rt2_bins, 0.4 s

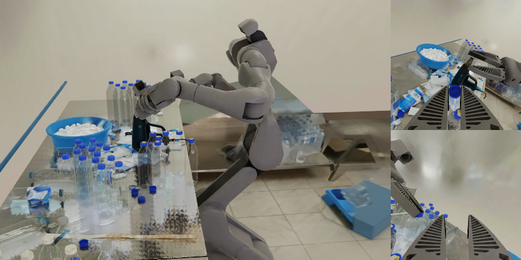R 322 -6 340, 90 43 -7, 43 -83 36, 52. L 317 112 304, 24 -86 -45, -84 -42 36, 27. Base. Camera 226 1818 845, -8 -94 -34, -100 8 0

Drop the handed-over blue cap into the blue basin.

0 129 128 127 128 128 128 144 179 70 157 108 125 110 220 128 128 128
